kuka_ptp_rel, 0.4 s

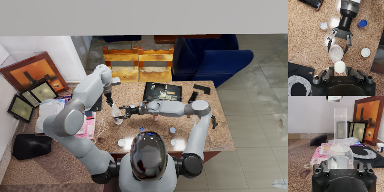R joints -157 -68 93 91 83 15 -20, 436 219 141, 0 97 -23, 100 0 0, 68. L joints 84 72 -43 -94 -77 33 73, 422 229 303, -1 1 -100, -96 -29 1, 31. Camera -150 23 1272, 55 -2 -84, -3 -100 0

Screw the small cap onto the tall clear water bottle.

R: GRIP(27.4)
L: PTP_REL {A1 0.11, A2 0.07, A3 0.06, A4 0.16, A5 -0.15, A6 -0.54, A7 0.05}
L: GRIP(0.0)
